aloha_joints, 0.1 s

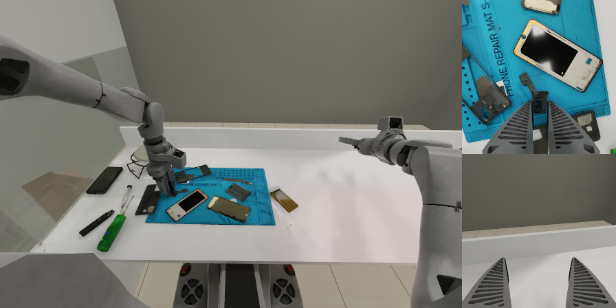R joints -79 -12 25 -118 5 -63 12, 402 -486 176, 89 -19 -43, -21 -98 0, 119. L joints -21 40 139 -85 -30 15 -52, 283 274 17, 0 0 -100, -97 25 0, 28. Base. Camera -235 26 581, 81 0 -59, 0 -100 0
[-0.374, 0.701, 2.434, -1.479, -0.531, 0.257, -0.905, 0.23, -1.382, -0.218, 0.432, -2.066, 0.094, -1.094, 0.209, 0.99, 0.000, 0.000, 0.000]

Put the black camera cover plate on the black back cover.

[-0.381, 0.704, 2.433, -1.487, -0.531, 0.257, -0.909, 0.20, -1.382, -0.218, 0.432, -2.066, 0.094, -1.094, 0.209, 0.99, 0.000, 0.000, 0.000]
